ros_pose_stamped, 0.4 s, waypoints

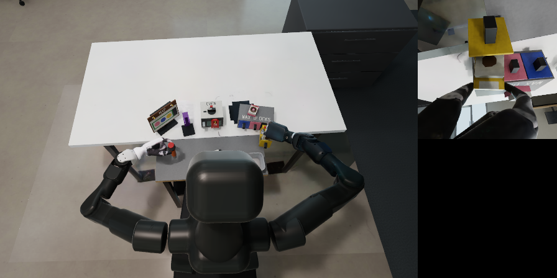R 503 -276 106, 65 -1 -76, 13 99 11, 43, tips 0 88 169, 0 149 180, -12 94 122, -29 102 125, -46 106 121. L 386 191 169, -43 -90 -2, 90 -43 2, 22, tips -2 108 157, -2 156 162, 11 110 106, 31 106 108, 49 108 108. Camera -92 20 1174, 46 0 -89, -2 -100 -1
right_pose: {position: {x: 0.5026, y: -0.2755, z: 0.1062}, orientation: {x: 0.081, y: 0.935, z: 0.027, w: 0.345}}
right_gripper: {position: 0.0432}
right_thumb: {thumb_x: 0.0005, thumb_y: 0.0882, thumb_z: 0.1691}
right_index: {index_x: 0.0000, index_y: 0.1488, index_z: 0.1800}
right_middle: {middle_x: -0.0122, middle_y: 0.0940, middle_z: 0.1222}
right_ring: {ring_x: -0.0290, ring_y: 0.1019, ring_z: 0.1250}
right_little: {little_x: -0.0455, little_y: 0.1056, little_z: 0.1207}
left_pose: {position: {x: 0.3865, y: 0.1913, z: 0.1685}, orientation: {x: 0.607, y: 0.378, z: -0.588, w: 0.378}}
left_gripper: {position: 0.0217}
left_thumb: {thumb_x: -0.0022, thumb_y: 0.1075, thumb_z: 0.1570}
left_index: {index_x: -0.0025, index_y: 0.1557, index_z: 0.1616}
left_middle: {middle_x: 0.0113, middle_y: 0.1098, middle_z: 0.1062}
left_ring: {ring_x: 0.0307, ring_y: 0.1060, ring_z: 0.1080}
left_little: {little_x: 0.0492, little_y: 0.1083, little_z: 0.1078}

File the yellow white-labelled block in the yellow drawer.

right_pose: {position: {x: 0.5058, y: -0.2747, z: 0.0960}, orientation: {x: 0.080, y: 0.935, z: 0.029, w: 0.345}}
right_gripper: {position: 0.0000}
right_ring: {ring_x: -0.0290, ring_y: 0.1019, ring_z: 0.1249}
left_pose: {position: {x: 0.3868, y: 0.1909, z: 0.1684}, orientation: {x: 0.605, y: 0.379, z: -0.591, w: 0.376}}
left_gripper: {position: 0.0000}
left_thumb: {thumb_x: -0.0023, thumb_y: 0.1068, thumb_z: 0.1572}
left_index: {index_x: -0.0024, index_y: 0.1550, index_z: 0.1615}
